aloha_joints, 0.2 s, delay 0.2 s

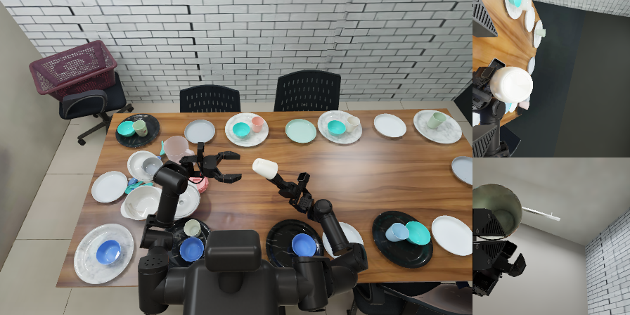R joints -14 -45 19 -84 -124 49 54, 466 -155 298, 31 72 62, 33 53 -78, 6. L joints -39 17 -13 -107 36 58 -59, 463 -55 355, 2 -100 -7, -97 -4 22, 108. Camera -89 -24 1273, 55 0 -84, -1 -100 -1
[-0.685, 0.293, -0.231, -1.871, 0.632, 1.016, -1.033, 1.00, -0.238, -0.788, 0.332, -1.468, -2.162, 0.856, 0.951, 0.05]

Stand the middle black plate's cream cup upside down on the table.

[-0.701, 0.292, -0.252, -1.860, 0.636, 1.011, -1.033, 1.00, -0.238, -0.788, 0.332, -1.468, -2.162, 0.856, 0.951, 0.00]
